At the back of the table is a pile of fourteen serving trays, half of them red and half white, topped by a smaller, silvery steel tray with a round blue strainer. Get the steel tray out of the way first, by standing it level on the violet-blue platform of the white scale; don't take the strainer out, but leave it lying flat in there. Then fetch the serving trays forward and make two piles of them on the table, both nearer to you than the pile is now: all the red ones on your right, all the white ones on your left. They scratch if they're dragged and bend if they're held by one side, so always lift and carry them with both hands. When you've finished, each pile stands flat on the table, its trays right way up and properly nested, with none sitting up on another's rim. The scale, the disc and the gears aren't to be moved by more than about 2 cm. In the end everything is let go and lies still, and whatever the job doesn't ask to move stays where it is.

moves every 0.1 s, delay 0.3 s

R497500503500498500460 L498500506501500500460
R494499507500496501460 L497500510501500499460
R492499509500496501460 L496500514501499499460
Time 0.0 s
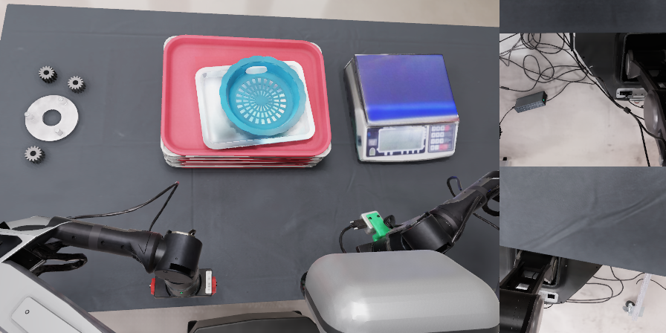C573 R593708254497599490597506523098 L491709236503596473600497501098

R492499509500496500460 L495499515502499499460
R491499509501496500464 L495499516502499499471
R491499509501495501480 L495499516502499500487
R491499510501495501494 L495499515
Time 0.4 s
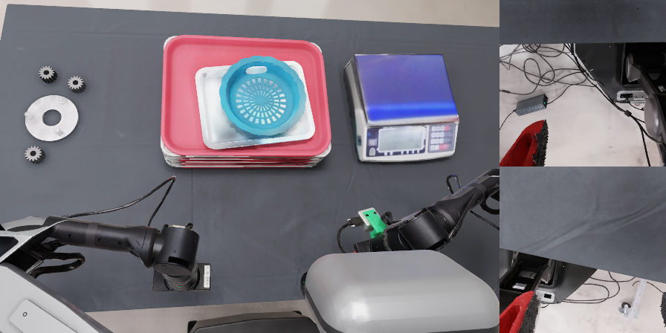C573 R591708256497599489596506527037 L490709240504597474600497501038

R491498511500496501500 L495499515502499499500
R493498507500497501500 L496499510
R493498507501496501500 L496499510
R492499508501495501500 L496499513502500499500
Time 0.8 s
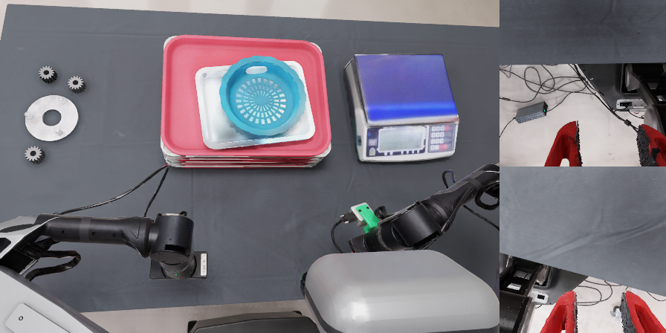C573 R589709259497599489594506533018 L488709246504597476600496501025

R491499510501494501500 L495499515
R490498510501494501500 L495499515502499499500
R490498510501494501500 L495500515503498499500
R490498509500494501500 L496500515503499498500
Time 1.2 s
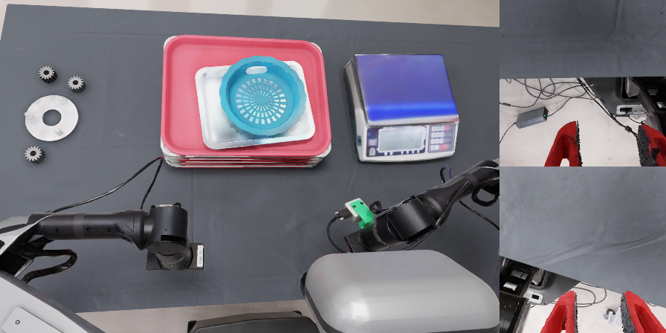C573 R587708262497599490592507538018 L486709250504597478600496501025

R491498508500494501500 L496499515502499498500
R491498509501494501500 L495499516503499499500
R491498509501494501500 L495499516503499499500
R490499510501493502500 L496499516503499498500
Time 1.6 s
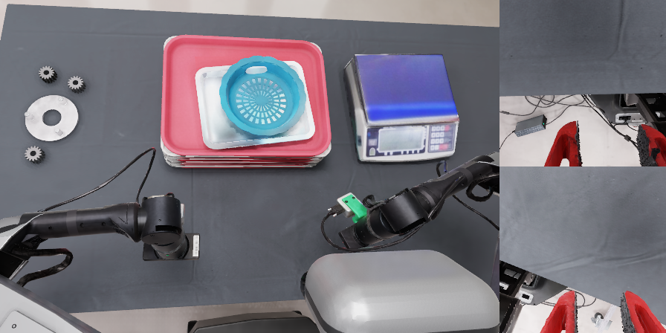C573 R584708265497599490589508545018 L485709256506598480600495501025

R490499509501493502500 L496499516503499498500
R491498509502494501500 L495499516503499499500
R491498509502493501500 L495499516503499499500
R490498510502492502500 L496499516503499498500
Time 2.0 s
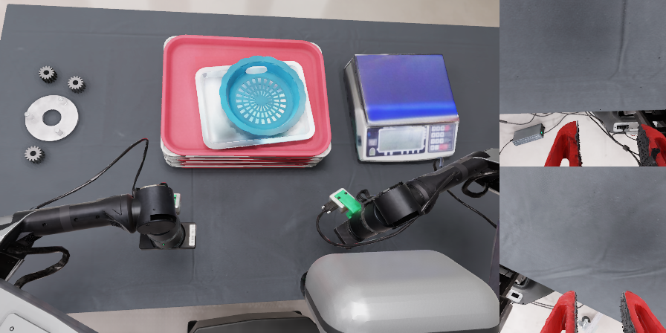C573 R581708268496599490584509554018 L483709262507598484600493502025

R490498511502493502500 L496499515503499498500
R490498511503493502500 L495499516503499499500
R490498511503493502500 L495499516504499499500
R490499510502493502500 L496499516504499498500
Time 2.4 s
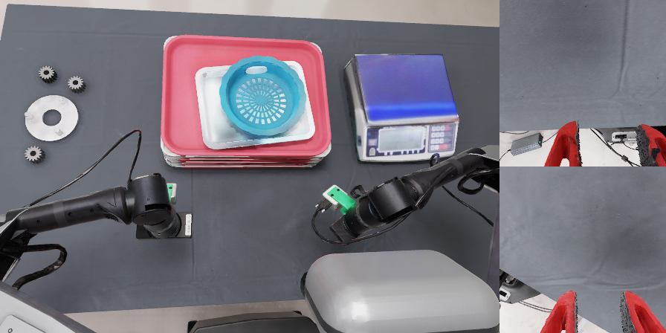C573 R578708271495600491578509562018 L481709268509599487600492502025

R492499507502495501500 L497499511502499498500
R492498507502495501500 L496499512502499499500
R492498509503493501500 L496499513503499499500
R491498511504492502500 L496498516504499498500
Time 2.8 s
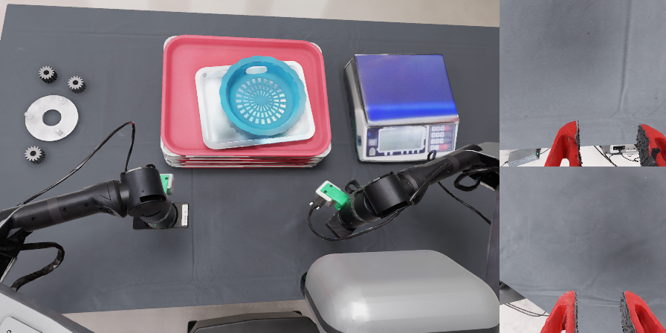C573 R576708274494600493572509569018 L479710273510599490599490503025

R491498510504492502500 L496498516504500498500
R491498510503492502500 L495499516503499499500
R490498510504492502500 L495499516503499498500
R490498511505493502500 L496499516504499498500
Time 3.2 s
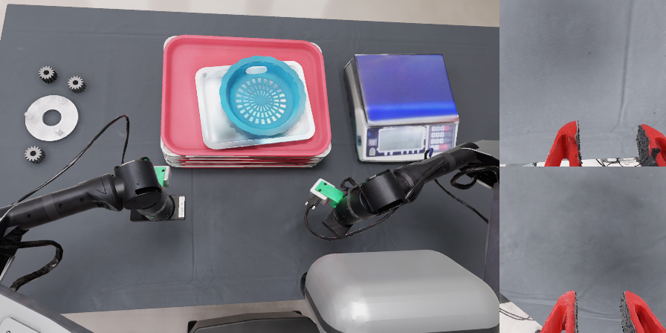C573 R573708277493600496564507576018 L478710278511599494599489503025

R490498510504492502500 L496498516504499498500
R490498510504492502500 L495498516503500499500
R491498509504493502500 L495499515503499499500
R491498509505493502500 L496499514504499498500
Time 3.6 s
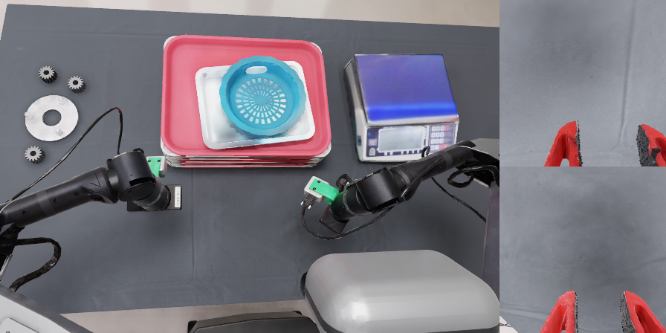C573 R571708280491600500555505583018 L476710284513599498599487503025

R490498510505493502500 L496499515504500498500
R490498510505492502500 L495499515503500499500
R490498510506492502500 L495499516503499499500
R492498508505494502500 L497498513503499498500
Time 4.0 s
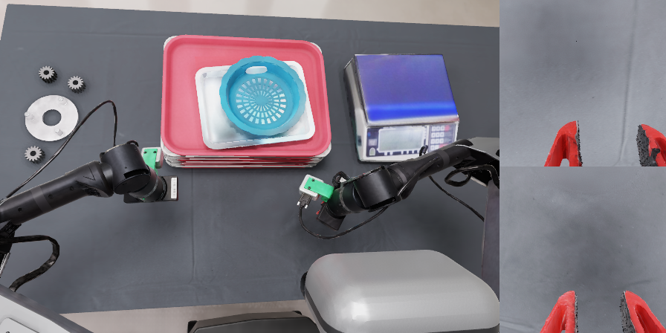C573 R568708283489599504548502588018 L475710289514599501599486503025

R492499507505494502500 L498498513503500498500
R491499508506493502500 L497498515503500499500
R490499508506492502500 L496499516504499499500
R490499507506492502500 L497499517504500498500
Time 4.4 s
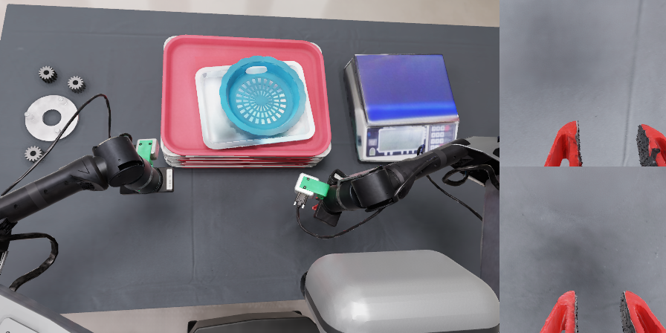C573 R566707286486599510540497592018 L473710294516599504599484504025

R492499505504495502500 L497499511
R492499505504495501500 L497499511502500499500
R492499506506493501500 L498499513503500499500
R491499507507492502500 L497499515504499498500
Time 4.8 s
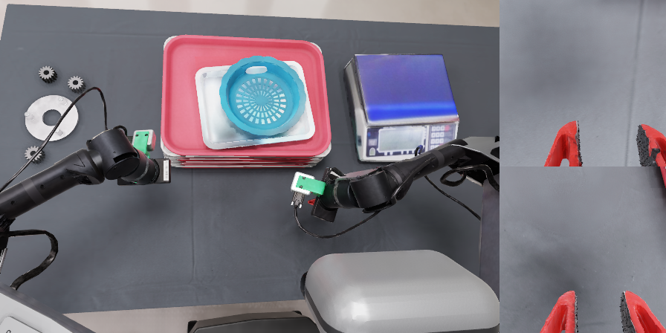C573 R563707290482597516531490594018 L471710299517598508598483504025

R491500507507492502500 L497499516504500498500
R491500507508493501500 L496499516503500499500
R491500507508493501500 L496499516503499499500
R491500506508492501500 L497499516503500498500
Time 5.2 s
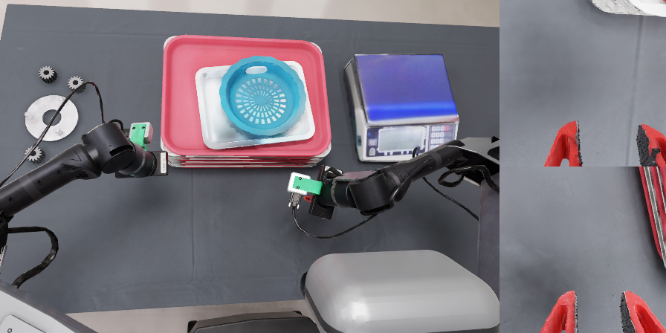C573 R560707293479595522523483596018 L470710304518598512598481504025

R492500507508493501500 L496499515503500498500
R492500506508494501500 L496499515503499499500
R492499506508494501500 L497499515503500499500
R491499506508493501500 L498498516503500499500
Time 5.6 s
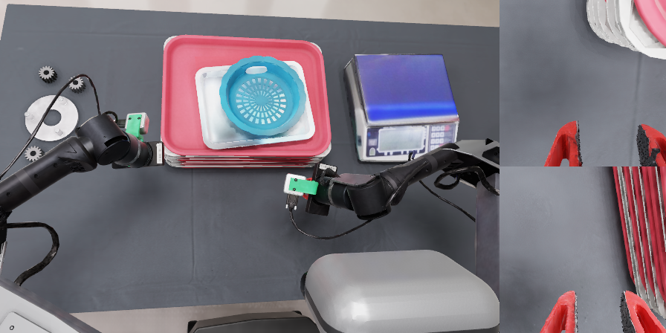C573 R557707296474592531515472595018 L468710310519597516598480504025

R491500507509494500500 L497498516503500498500
R492500507509495500500 L497499515503500498500
R491500505508494501500 L497499515503500499500
R491500506508494501500 L497499515502500499500
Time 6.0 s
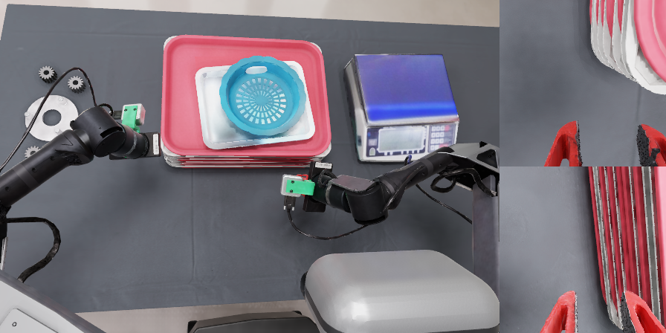C573 R554706300469586541507460591018 L466710317520596519598479503025

R491500506509495501500 L498499515502500498500
R492501506509495500500 L498499515503500498500
R491501505508495500500 L497499515503500498500
R491501506508496500500 L497500515
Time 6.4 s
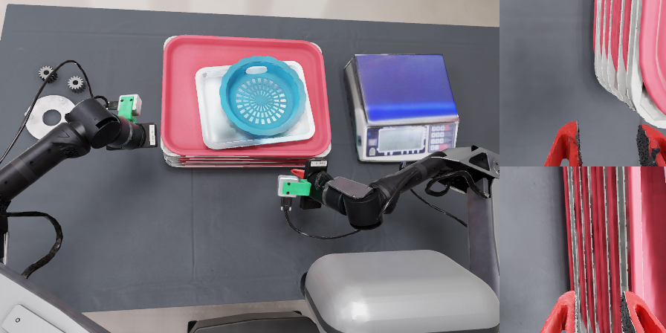C573 R552706303466581548502450587018 L464710322521595522597478503025

R491500507508496500500 L497500515502499499500
R493501503505497500500 L500500510
R494500505505498501500 L499500510
R493499507507498500500 L497500511502500499500
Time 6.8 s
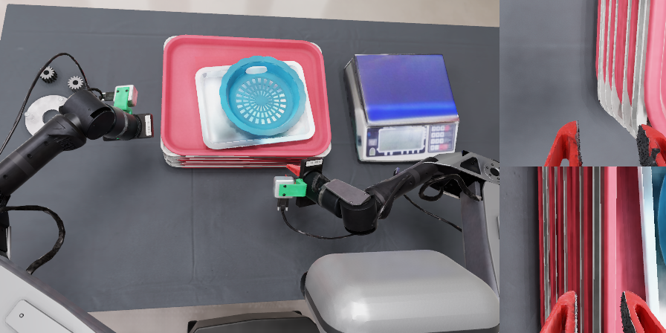C573 R548705306461574556497439579018 L462710329522594526597476504025

R493500507507498500500 L498499512
R493501505506498500500 L498500511
R494501505505498500500 L499500510501500498500
R494501504505498500500 L500499509
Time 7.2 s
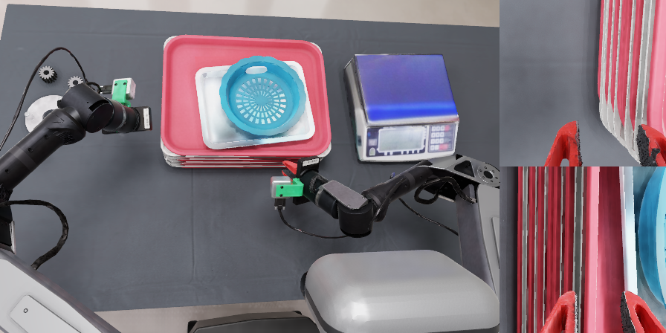C573 R546705309459568561495432573018 L461710333522593528597476503025

R495501504504498500500 L499499507
R495501503503499500500 L499500507501500499500
R495500503503499501500 L500499506
R494499503503499500500 L500499506
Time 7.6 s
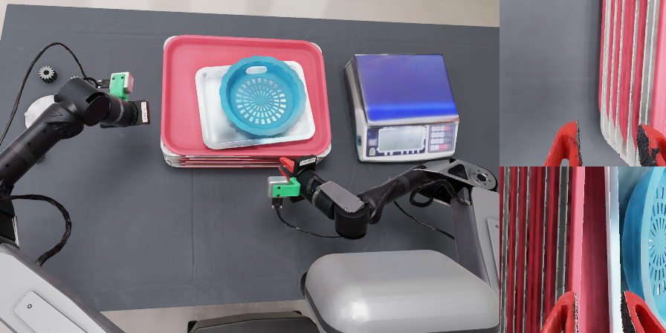C573 R545705310458564564494428569018 L460710336523593528597475503025

R495500503502498500500 L500500506501501499500
R495499503503498500500 L500499506
R496499503 L500499504
R497500502502500500500 L500499504
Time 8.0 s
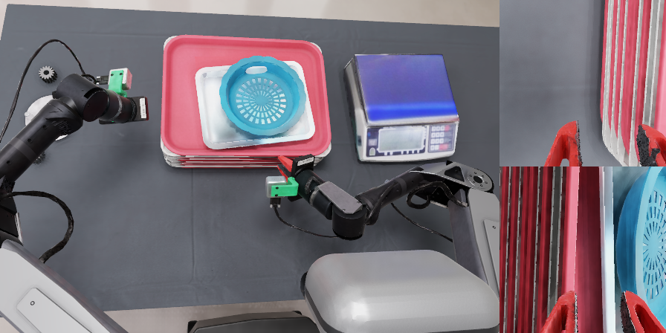C573 R544705312457562566493425566018 L459710338524593529597474503025

R496499503 L500499504
R495500502502499500500 L500499504501500500500
R496500502 L500499503
R497500501 L500499503
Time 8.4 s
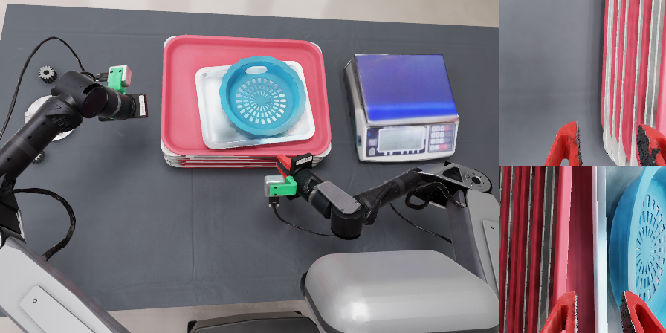C573 R543705313457560567493423564018 L459710340524593529597474503025

R496499502502499501500 L499499504
R496499502 L499499503
R497500501 L500499503501500499500
R497500502501499500500 L500499503
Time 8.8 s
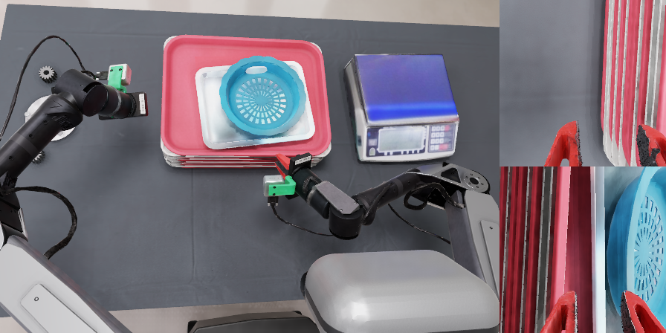C573 R543705313457559568493422562018 L458710341524593529597474503025

R497499502 L500499503
R497499502502499500500 L500499503
R496499502 L500499503
R496500502 L500499503
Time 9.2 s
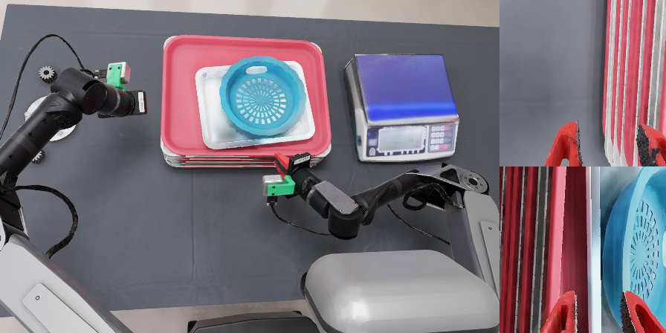C573 R542705314456558569493421561018 L458710342524592530597474503025

R496499501502499500500 L500499503501500499500
R497498501 L501499502
R497500500
R497499500
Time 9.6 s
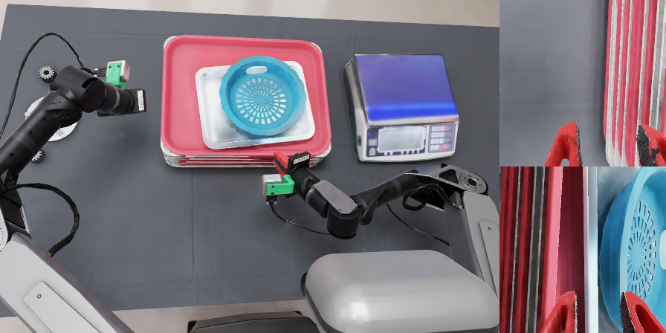C573 R542705314456556570492420560018 L458710343524592530596474503025

R497499500
R498499500
hold
hold
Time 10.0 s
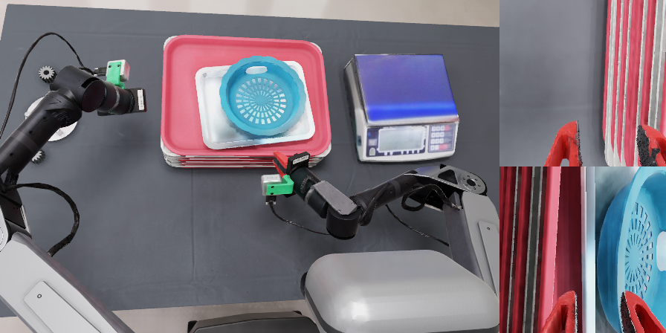C573 R541705314455556570492420559018 L458710343524592531596474503025

hold
R497503504
R495507509
R494509510
R494510509
R493510509
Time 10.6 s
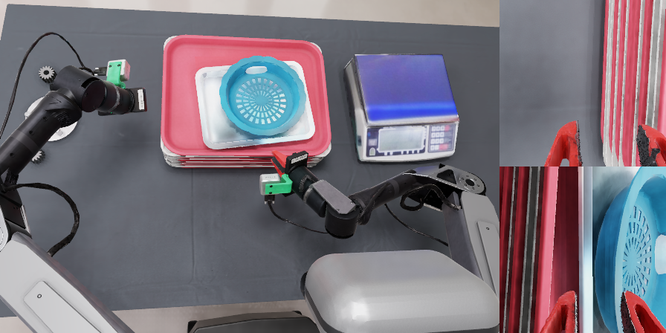C573 R540706316455555570492419558018 L458710343525592531596473503025

R493510509
R493510509
R492510509
R494508507
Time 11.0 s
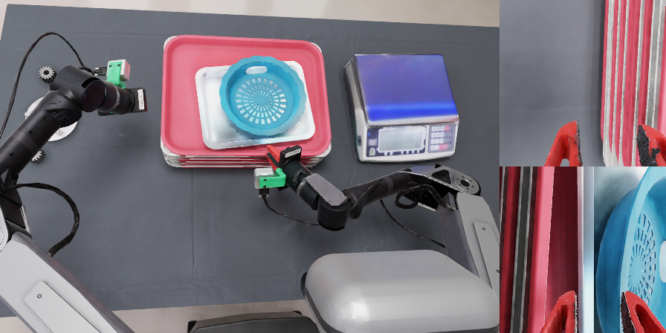C573 R538709320455555570492419558018 L458710343525592531596473503025

R494507506
R494508508
R494509509
R494509508
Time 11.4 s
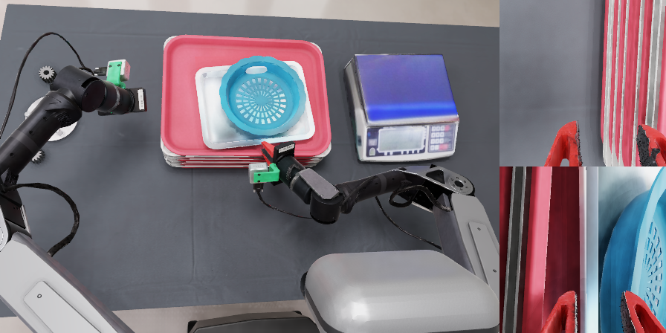C573 R535712323455555570492419559018 L458710343525592531596473503025

R494508507
R496505504
R498504502
R498504503
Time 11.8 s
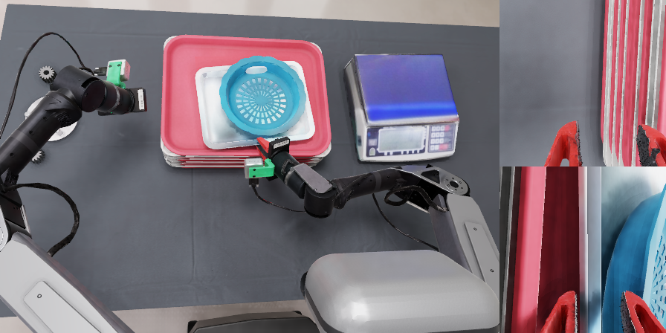C573 R533716327455555570492419559018 L458710343525592531596473503025

R498504503
R498503503
R498502501
hold
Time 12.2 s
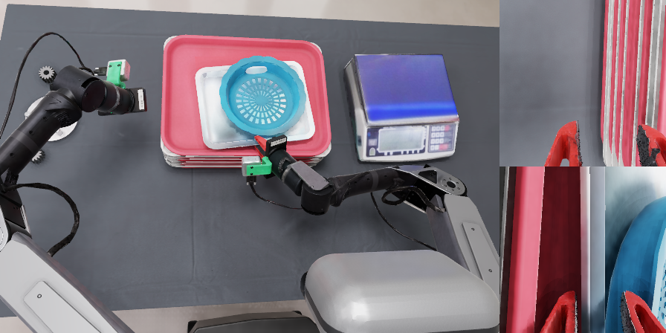C573 R532717328455555570492419559018 L458710343525592531596473503025

R500501499499500500482
R500501499499500500482
R500500500500500500493
R500500500500500500493
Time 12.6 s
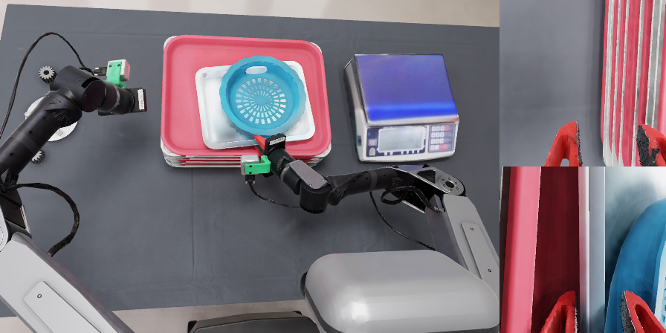C573 R531717329455556570492420559008 L458710343525592531596473503025

R500499500500500500493
R500497500
R500495500
R500490500
R500485500
R499480501
R499476503
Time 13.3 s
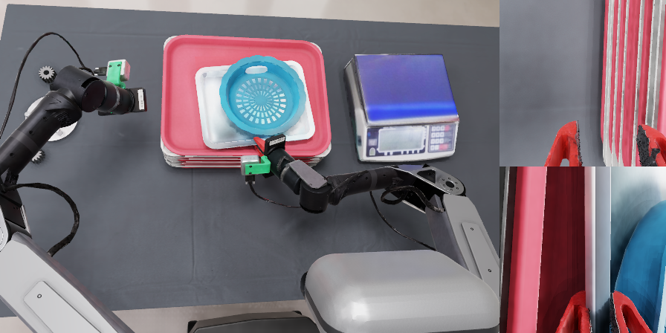C573 R531717328455557569491421560008 L458710343525592531596473503025

R499477505504500501493
R499481506504500501493
R500487505504500501493
R500489504503500500493
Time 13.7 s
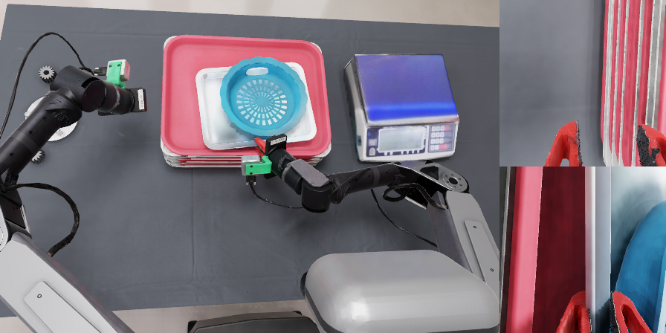C573 R531714327456559568492422562008 L458710343525592531596473503025

R500490504503500500493
R500490504503500500493
R499489504503500501493
R499491504503500501493
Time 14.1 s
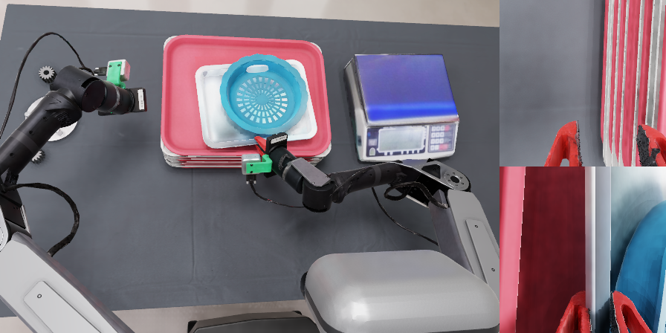C573 R531713327456558568492422562008 L458710343525592531596473503025

R500495503
R500498501
hold
hold
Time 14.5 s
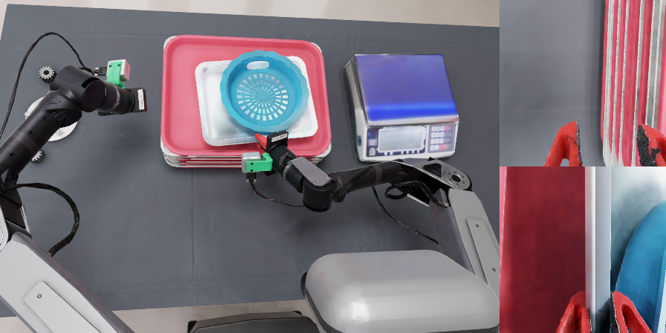C573 R531711328455556569492420560008 L458710343525592531596473503025

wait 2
R506500501
R512500502
R516500503
R519501505
R518501504
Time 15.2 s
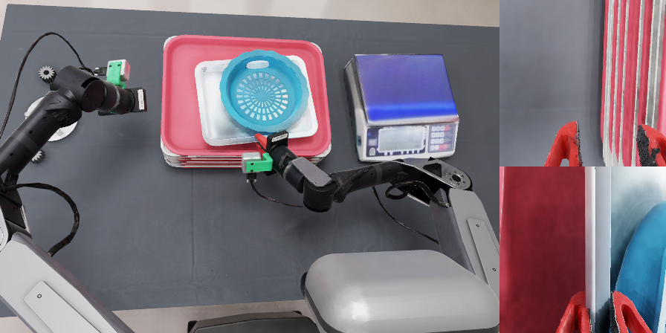C573 R532710328454556569492420560008 L458710343525592531596473503025

R517501504
R517501503
R517501503
R513501502
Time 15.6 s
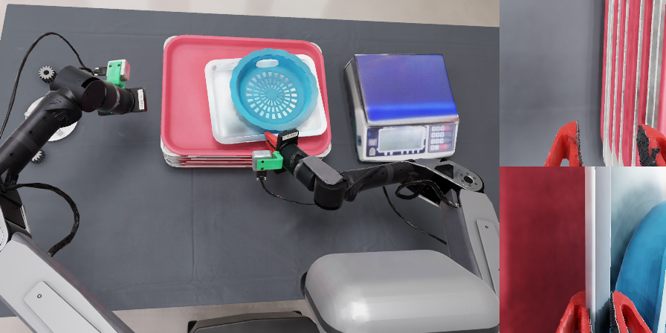C573 R538710330455556570493420559008 L458710343525592531596473503025

R513501503
R514501502
R515501502
R516502502
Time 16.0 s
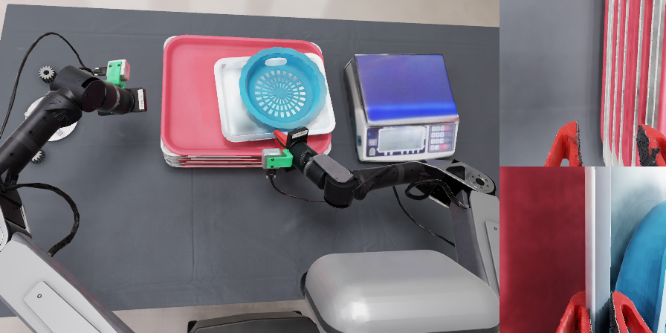C573 R544710331456556570493420559008 L458710343525592531596473503025

R518502503
R518502503
R517502503
R517501503
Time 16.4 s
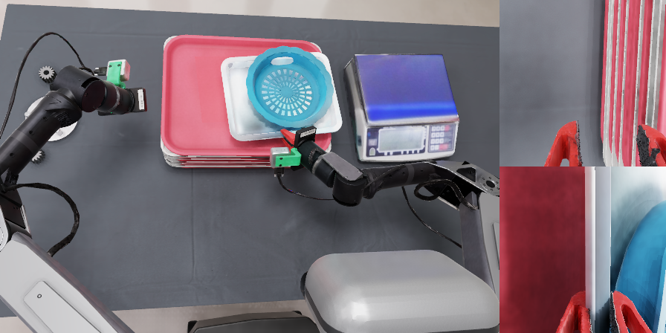C573 R548710332455555570493420559008 L458710343525592531596473503025

R513501502
R513501502
R514501502
R516501502499500499493
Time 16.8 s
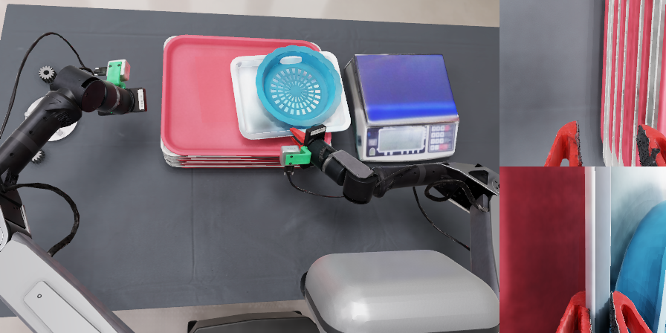C573 R554710333455556570493420559008 L458710343525592531596473503025

R518501503
R517501503
R516501503
R517501503500501500493
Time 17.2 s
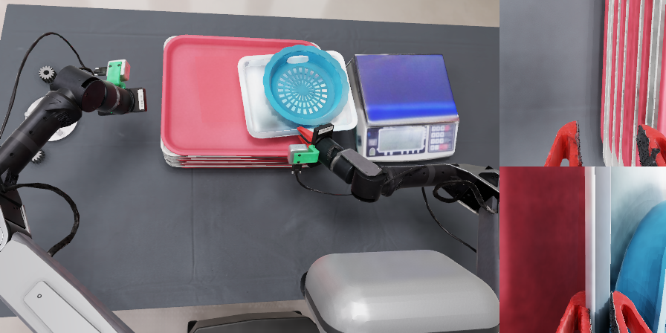C573 R559711334456556570493420560008 L458710343525592531596473503025

R518501502
R513501502
R513501502
R514501502
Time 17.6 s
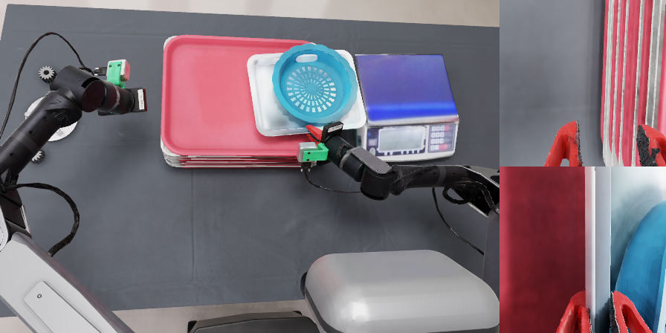C573 R565711336456556570493420559008 L458710343525592531596473503025

R516501502
R518502503
R518502503
R518502502
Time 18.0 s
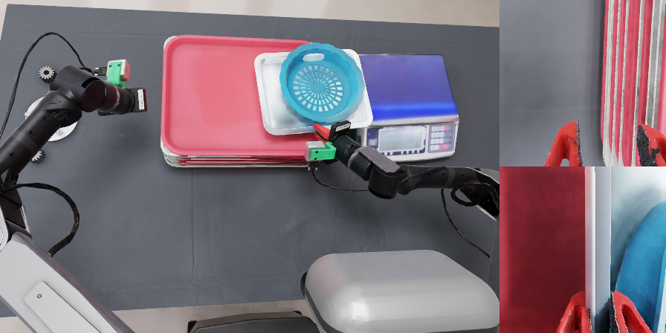C573 R569710337456556571493420559008 L458710343525592531596473503025

R518502503
R519501503
R514501503
R515501503499501500493
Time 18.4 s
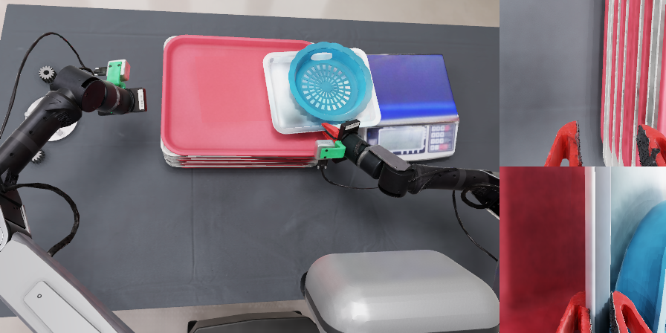C573 R576711338456556571493420559008 L458710343525592531596473503025

R515501503
R518501504
R519502505
R520502505500502500493
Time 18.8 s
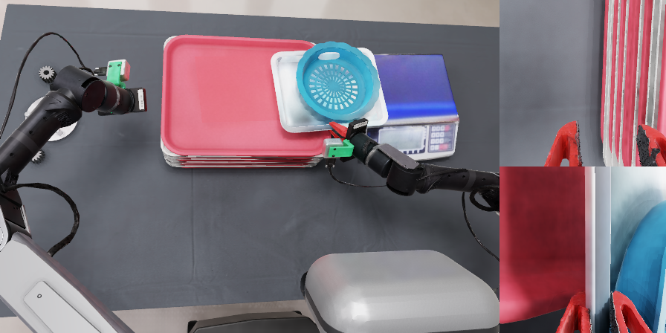C573 R580711338456556570493420559008 L458710343525592531596473503025

R519502504
R519502503
R518502503
R515502503
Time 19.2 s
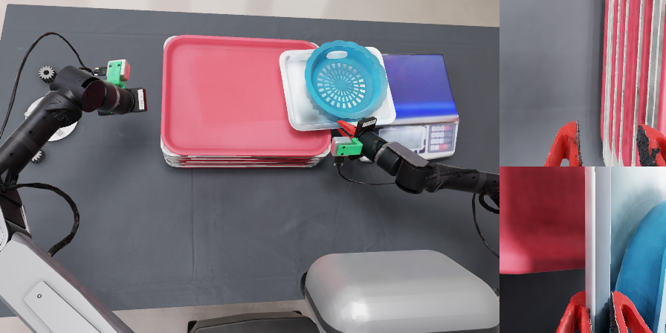C573 R586711340457556571494420559008 L458710343525592531596473503025

R515503502
R516502502
R518502503
R520502504
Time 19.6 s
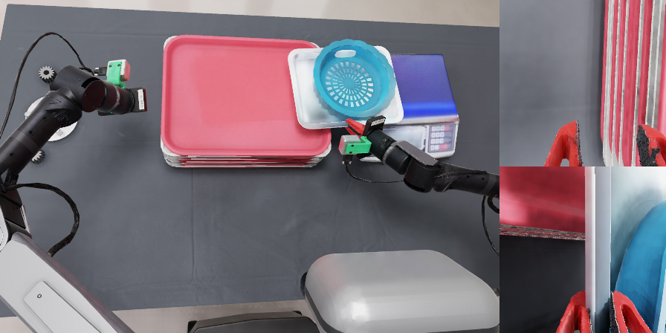C573 R591711341457555571494420559008 L458710343525592531596473503025

R520502504
R519501503499502500493
R519501503
R518501504
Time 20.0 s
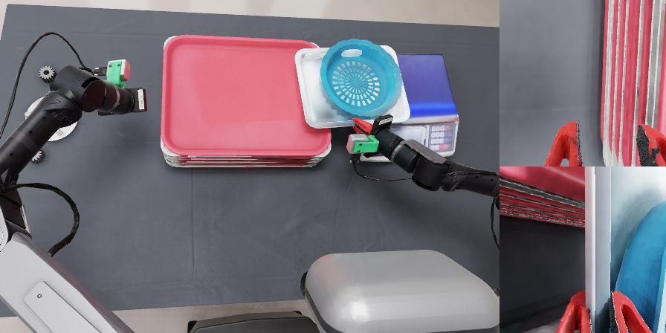C573 R596711342457556571494420559008 L458710343525592531596473503025

R514501503
R515501503
R515501503
R518501503
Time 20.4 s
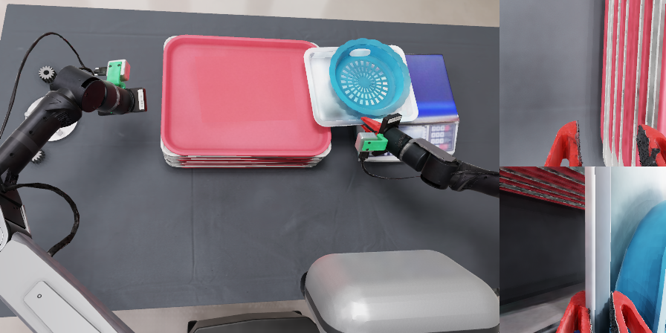C573 R603711344458556572495420559008 L458710343525592531596473503025

R520501503
R520501503
R519501504
R518501504
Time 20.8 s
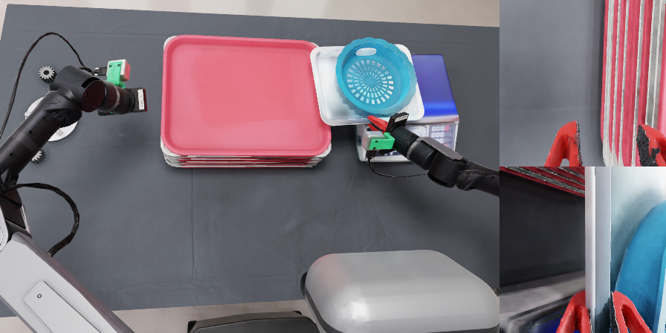C573 R607711344458556571494420559008 L458710343525592531596473503025

R518501503500502501493
R514500502
R514502502
R515503502
